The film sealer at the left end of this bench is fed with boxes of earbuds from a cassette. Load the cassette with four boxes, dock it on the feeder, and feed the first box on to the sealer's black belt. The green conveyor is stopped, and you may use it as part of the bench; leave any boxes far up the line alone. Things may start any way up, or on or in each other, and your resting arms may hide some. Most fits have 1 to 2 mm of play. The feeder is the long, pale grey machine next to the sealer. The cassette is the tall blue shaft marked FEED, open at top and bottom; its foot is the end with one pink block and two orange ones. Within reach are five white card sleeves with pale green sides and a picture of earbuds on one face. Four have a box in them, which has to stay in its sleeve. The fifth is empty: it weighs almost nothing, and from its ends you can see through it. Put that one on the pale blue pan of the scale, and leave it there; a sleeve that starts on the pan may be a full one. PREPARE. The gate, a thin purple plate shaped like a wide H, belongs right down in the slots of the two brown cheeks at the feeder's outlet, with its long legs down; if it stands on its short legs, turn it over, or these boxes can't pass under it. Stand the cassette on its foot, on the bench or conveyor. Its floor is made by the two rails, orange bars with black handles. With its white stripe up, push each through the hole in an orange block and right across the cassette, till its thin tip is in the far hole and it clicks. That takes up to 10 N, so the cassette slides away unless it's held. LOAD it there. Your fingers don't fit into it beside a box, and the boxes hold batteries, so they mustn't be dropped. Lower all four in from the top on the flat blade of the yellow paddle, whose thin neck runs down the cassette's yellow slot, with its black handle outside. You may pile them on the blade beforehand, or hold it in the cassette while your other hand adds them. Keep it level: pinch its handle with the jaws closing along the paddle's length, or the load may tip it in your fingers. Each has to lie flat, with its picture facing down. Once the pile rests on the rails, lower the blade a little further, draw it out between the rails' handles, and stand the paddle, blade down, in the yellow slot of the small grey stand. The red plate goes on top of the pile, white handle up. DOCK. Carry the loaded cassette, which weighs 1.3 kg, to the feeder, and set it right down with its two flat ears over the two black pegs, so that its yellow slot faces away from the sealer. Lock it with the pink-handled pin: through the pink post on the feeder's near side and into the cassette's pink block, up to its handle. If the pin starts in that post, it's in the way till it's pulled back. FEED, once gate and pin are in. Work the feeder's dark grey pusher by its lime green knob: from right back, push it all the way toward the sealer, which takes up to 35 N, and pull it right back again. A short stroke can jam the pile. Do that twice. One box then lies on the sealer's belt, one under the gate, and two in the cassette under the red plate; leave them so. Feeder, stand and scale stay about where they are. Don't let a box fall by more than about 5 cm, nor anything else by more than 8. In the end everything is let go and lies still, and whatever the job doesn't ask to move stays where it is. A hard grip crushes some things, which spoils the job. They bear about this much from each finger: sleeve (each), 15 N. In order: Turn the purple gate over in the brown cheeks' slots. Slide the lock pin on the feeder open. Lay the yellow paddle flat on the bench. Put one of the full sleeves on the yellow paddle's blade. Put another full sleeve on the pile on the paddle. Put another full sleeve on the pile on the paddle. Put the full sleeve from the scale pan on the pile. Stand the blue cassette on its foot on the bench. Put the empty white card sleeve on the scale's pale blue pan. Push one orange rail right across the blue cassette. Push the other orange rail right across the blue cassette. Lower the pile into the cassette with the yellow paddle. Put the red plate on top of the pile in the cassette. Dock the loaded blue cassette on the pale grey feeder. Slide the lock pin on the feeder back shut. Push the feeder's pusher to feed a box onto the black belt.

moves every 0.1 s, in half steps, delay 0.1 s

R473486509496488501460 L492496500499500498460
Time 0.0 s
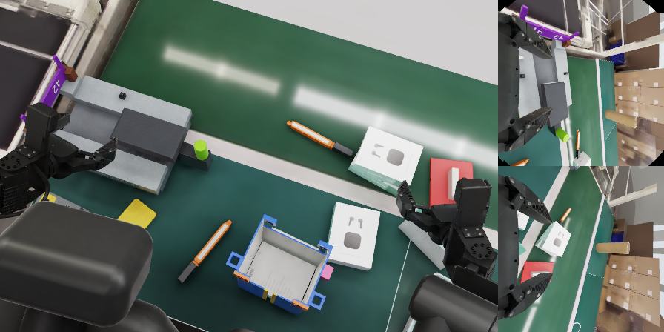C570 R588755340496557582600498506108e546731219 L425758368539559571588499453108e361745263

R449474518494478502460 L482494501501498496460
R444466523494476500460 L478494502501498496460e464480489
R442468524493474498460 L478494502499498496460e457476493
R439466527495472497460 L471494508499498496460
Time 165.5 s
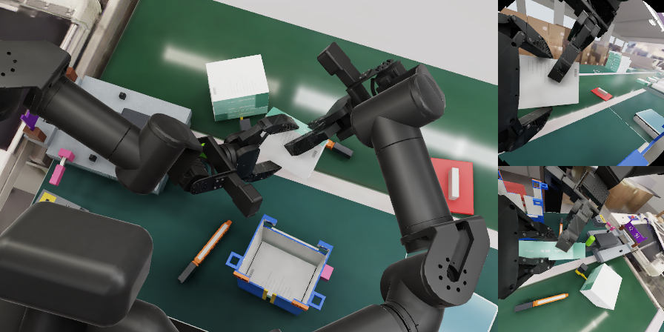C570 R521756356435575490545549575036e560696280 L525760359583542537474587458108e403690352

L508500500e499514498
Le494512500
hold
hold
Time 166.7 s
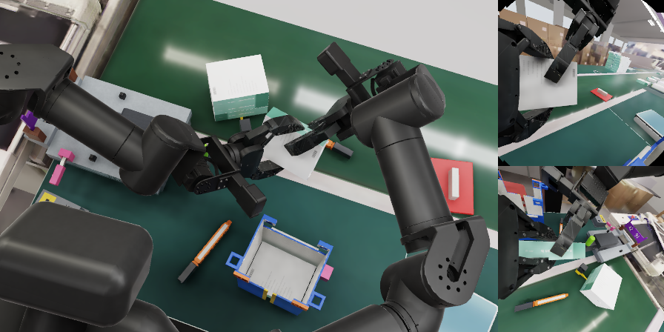C570 R521756356435575490545549575036e560696280 L527760359583542537474587458099e404691351

hold
hold
hold
L500500500500500500506
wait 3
R502500499500500500527
R506500498500500500527
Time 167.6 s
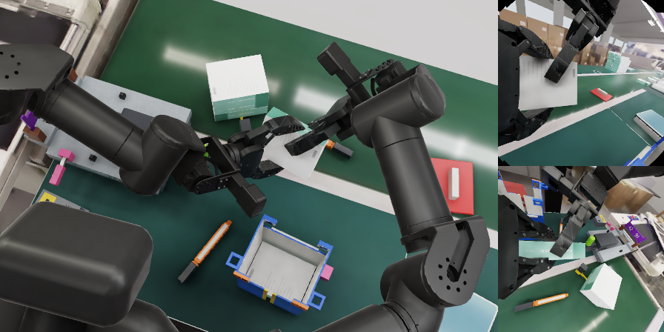C570 R521756356435575490545549575038e560696280 L527760359583542537474587458098e404691351

R515492500500500500522
R521484501499500498508
R528480503
R526480503
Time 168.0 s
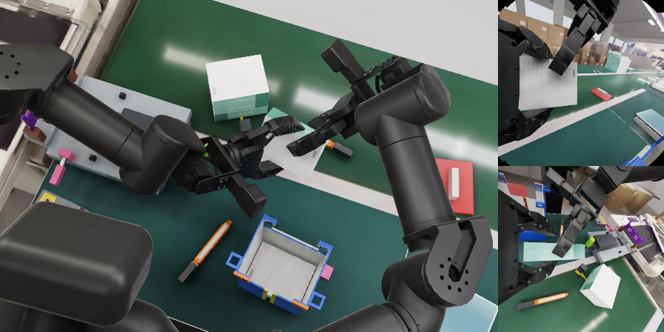C570 R522753356434575489544549575062e560694280 L527760359583542537474587458098e404691351

R538468504e509464502 Le491514498
R549454506e509454504 L498500499e489516499
R547460506
R531464498507488494500 L484500509486492502500
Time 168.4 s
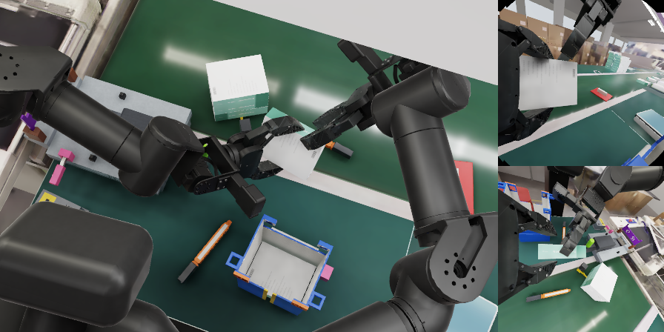C570 R529746357435575489544549575062e561689281 L527760359583542537474587458098e402693351

R521462486512474493500 L468500521472484505500
R516458481516468491500 L461500531468478504500
R513462478516468491500e515462479 L463498531470478504500
R508468475516468491500e516462475 L461502531469478506500
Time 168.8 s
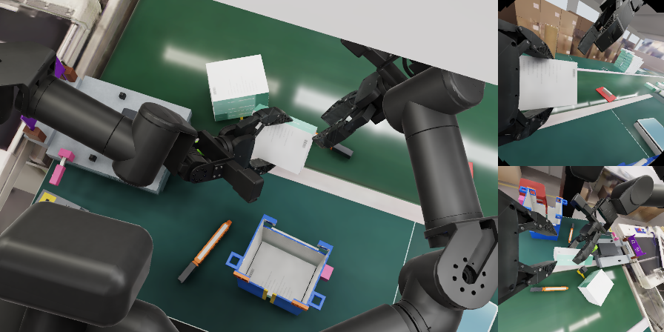C570 R532737355440578484530540586062e563684279 L520762363577552537478577440098e397693352

R509468473516470491500 L462498537469478506500
R502474468516470491500 L463496541470478504500
R501478465516468491500 L461498541470478504500
R496478462518468491500 L460502537469478506500
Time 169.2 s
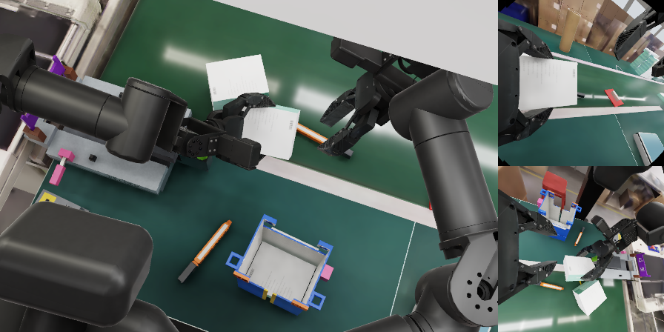C570 R532731349448583481511528595062e566679273 L512762369569564535485559421098e392693352

R497480464518470491500e516474460 L463500539469480506500
R494482460518468491500e514470461 L463498539470480506500
R496482455516468490500 L457498542470478506500
R494484454516468490500 L457496540469478506500
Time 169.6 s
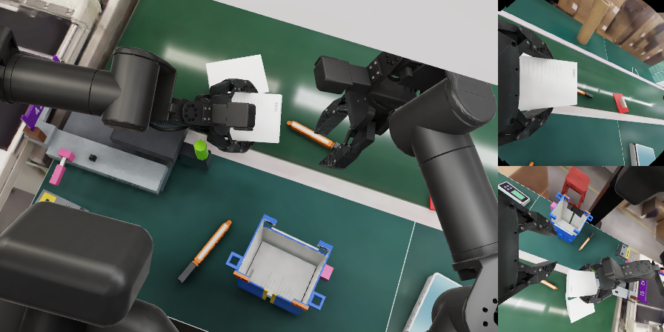C570 R530727342456588481492517598062e569675267 L505764374562573529494541409098e388692352

R491486453515470488500 L455496541469478506500
R489486451515470488500 L450496538470478506500
R489484449515468488500 L446498537469480506500
R489486449515468488500 L438498533469480506500
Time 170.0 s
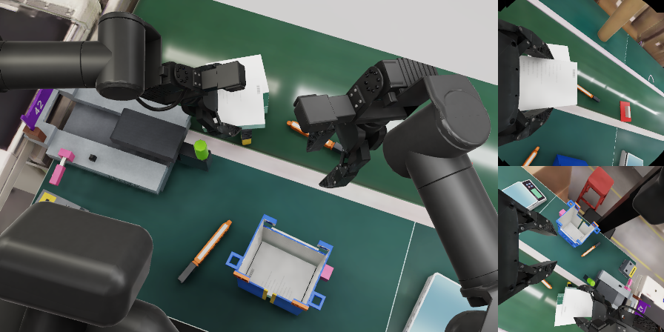C570 R528724332469593483468507594062e571673258 L494764380553583517508515402098e385690352

R486488448515468488500 L434494532469478506500
R484488448513466486500e504482462 L458496522482486503500
R484488448513466486500e503482464 L487494514
R482488449513468488500
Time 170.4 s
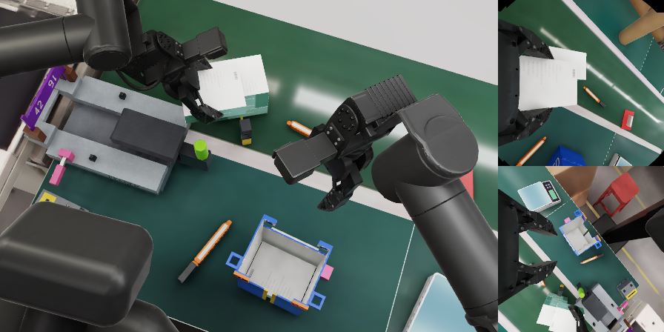C570 R524721321481597486446502584062e572671251 L484764385549587509520499402098e383688352

R480490449511468489500
R478490450511466489500
R477490452511466489500
R488494472506480492500
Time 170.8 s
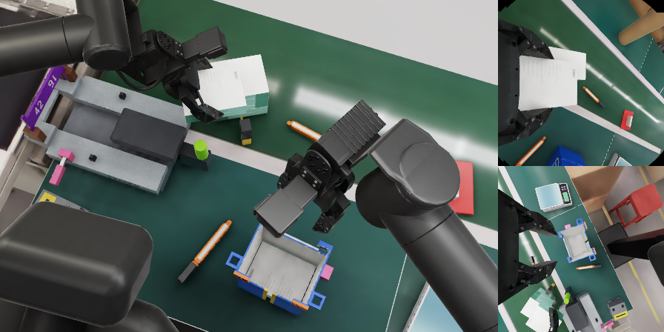C570 R520719311492599491427500569062e573670246 L485764385549586509520499402098e382688352

R488496478507484494500
R486496477507480494500
R483494476507480494500
R490496486503488497500
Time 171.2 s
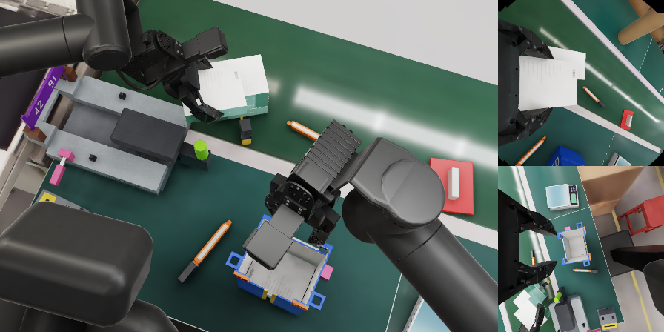C570 R517717306497600495418501558062e573670244 L485764385549586509519499402098e382688352

R491498488504490499500
R491498488504490499500
R491496488504490499500e498488492
R491496490504490499500e498486492
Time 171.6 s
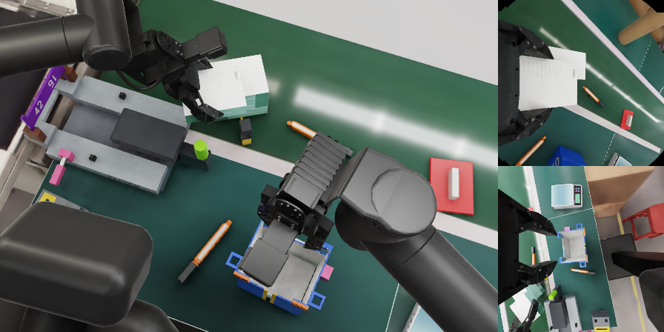C570 R514717303499600497414501551062e573669243 L485764385549586509519499402098e382688352

R493498489503492497500
R493498489501492498500
R491500490502492499500
R495500495
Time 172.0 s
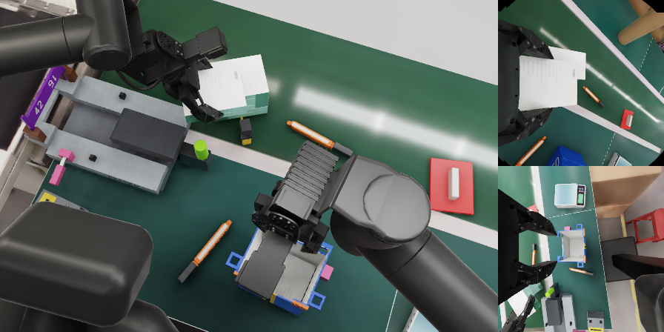C570 R513716301500600499411501545062e573667242 L485764385549586509519499402098e382688352

hold
hold
hold
L514512523
L531524546
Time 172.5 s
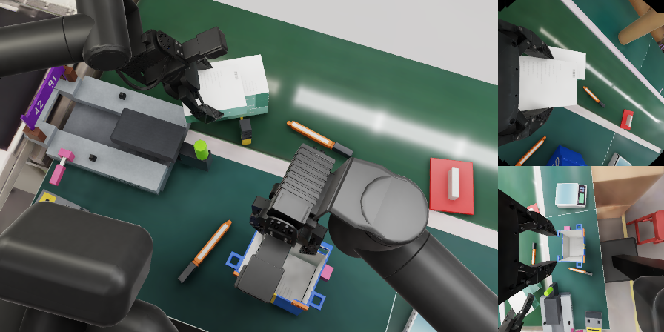C570 R512716301500600499410501544062e573667242 L485764386549587509519499402097e383688352

L529520540502500499500
L530516542
L534518549
L530516544
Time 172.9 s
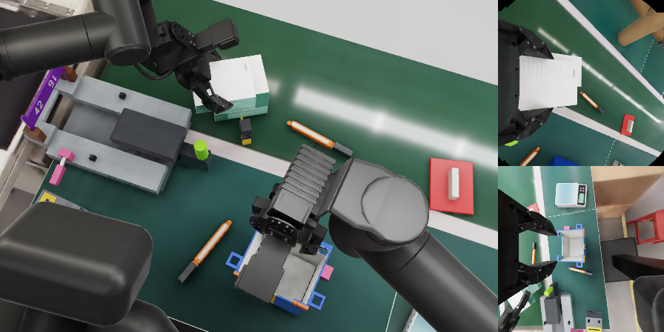C570 R512716301500600500410500544062e573667242 L490769394549587509519499402097e391689353

L521518532
L517520524500500500500
L517522518
L514520513
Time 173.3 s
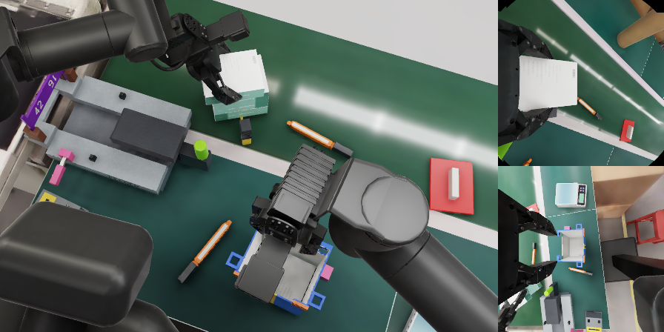C570 R512716301500600500410500544062e573667242 L494772400549587509519499402097e399690352

L509516512
L509514510
L509512510
L508508506
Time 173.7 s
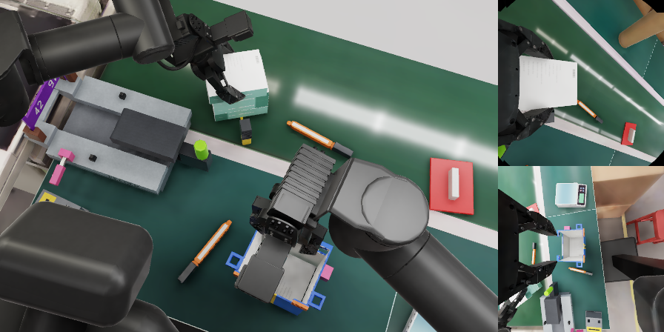C570 R512716301500600500410500544062e573667242 L496775402549587509519499402097e403691351

L506502509
L506500513
L504500514
L501500510
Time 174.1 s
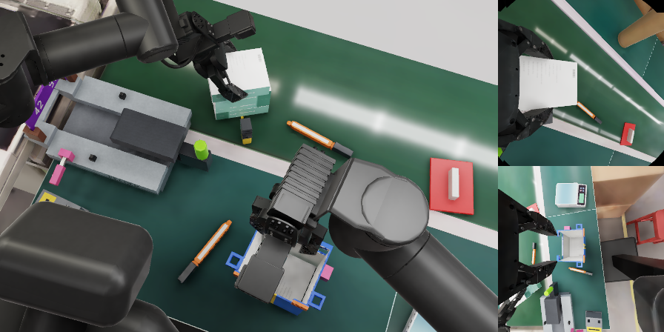C570 R512716301500600500410500544062e573667242 L497776403549587508519499402097e405691351

L500500506
L500500506
L500500506
L499500504
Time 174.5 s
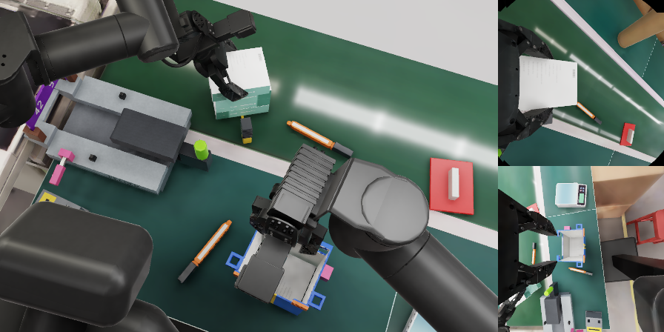C570 R512716301500600500410500544062e573667242 L497776403549587508519499402097e406691351

hold
hold
hold
R498508501500498500467 L500500500502500499514
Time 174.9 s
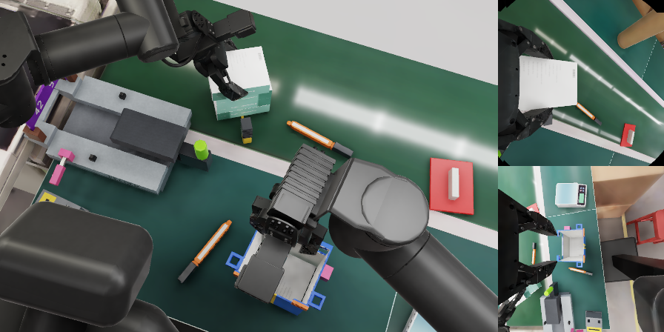C570 R512716301500600500410500544062e573667242 L497776404549587509519499402097e406691351

R494514502500498500467 L500500500502500499511
R492518500498500501475 L503490503501500498509
R492516500498500499491 L508480506501500498505
R494516500 L499472504
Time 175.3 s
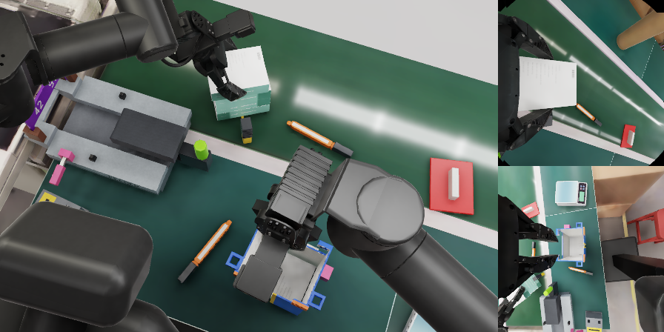C570 R511718301500600500410500544032e573668242 L497775405549586510519501402108e405691351

R494516500 L492468500
R494516500 L482472496
R492516500 L482472496
R491514498 L476456494
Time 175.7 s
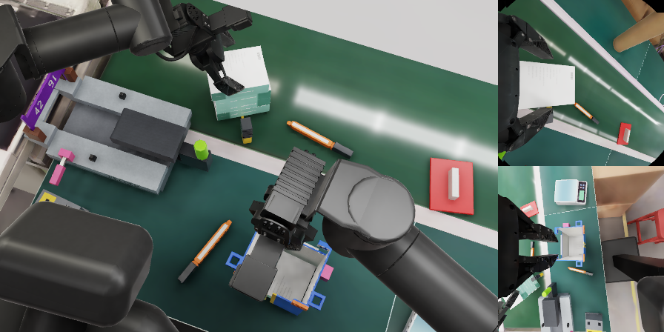C570 R511721302501600500410501544031e573668244 L496770405550586510519501402108e402689352

R493514498e498492501 L467440492
R496510499e499490498 L472448497
R498508501 L487476514512506493500
R494512502 L497496526523514486500
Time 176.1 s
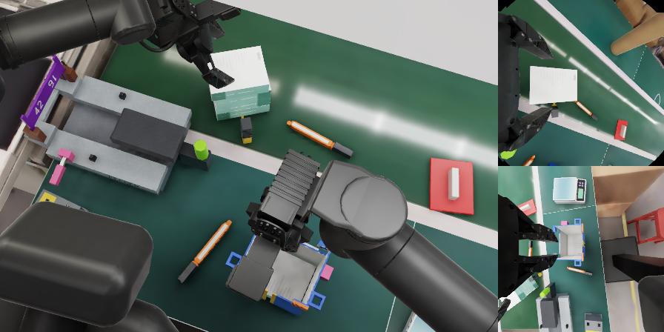C570 R509724302501600499410501544031e573667244 L491760405551585512518502402108e394684353

R494514502 L493492529528516482500
R494516500 L494480524528516482500
R494516500 L494468518530516480500
R491516498 L493468512530516482500
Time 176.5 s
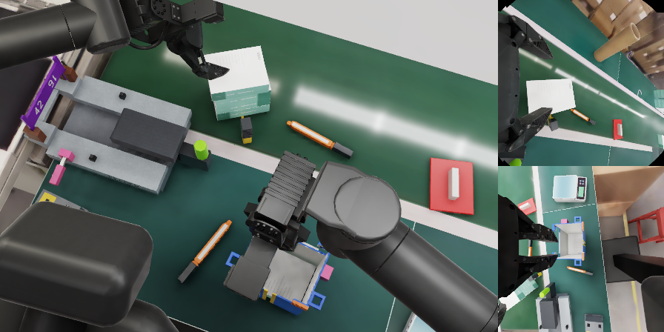C570 R508726302501600500410501544031e573667245 L490755411563574522509521403108e383687352

R492516500 L488470503528518482500
R494516500 L489468499526520483500
R494516500 L482468494527518485500
R492516500 L480468487529518484500
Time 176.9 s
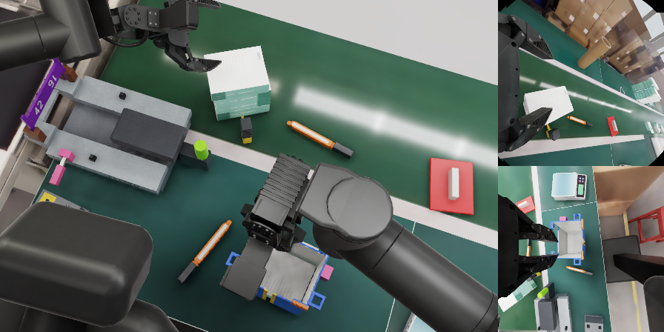C570 R507729303501600500410501544031e573667246 L489748413575560527500541409108e371689350

R492516500e499490504 L480466478528520482500
R493516498e499490502 L477470475527520485500
R496512499 L474472472527522485500
R494514502 L475472467527522485500
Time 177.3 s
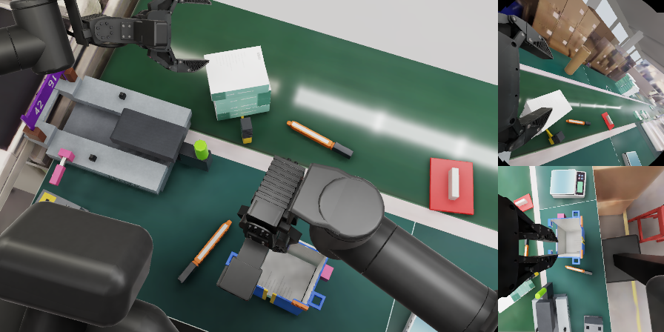C570 R506732303501600499410501544031e572667248 L485740409586544526493560421108e361690346

R494514502 L470478465526522487500
R494516500 L469478461527522486500
R494516500 L466482457527522486500
R493516498 L464486452526524487500
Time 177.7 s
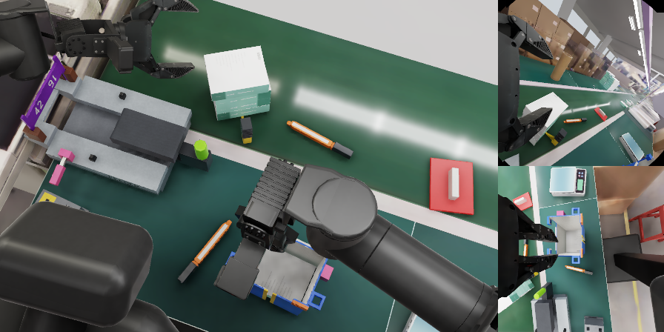C570 R505735303501600500410501544031e572667249 L479734401594530518488576437108e354692342

R491516498 L463490448524526488500
R492516500 L461494446524526489500
R494516500 L460498442524526489500
R494514500 L459498440522526490500
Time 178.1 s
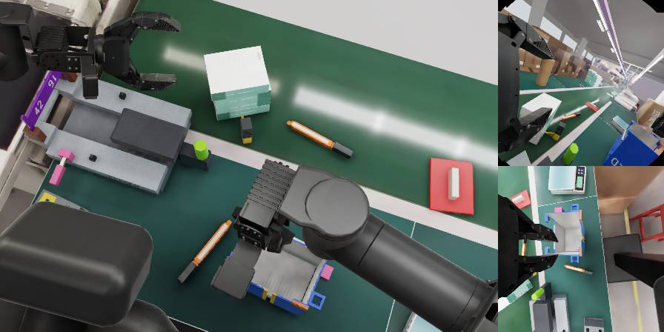C570 R504738304501600500410501543031e572667251 L472731390598520504484588455108e350693339

R495510497 L475500467512516493500e498494501
R496510499 L473500468511516493500e501494502
R494512500 L468502449517524493500
R496510499 L475502461513518494500
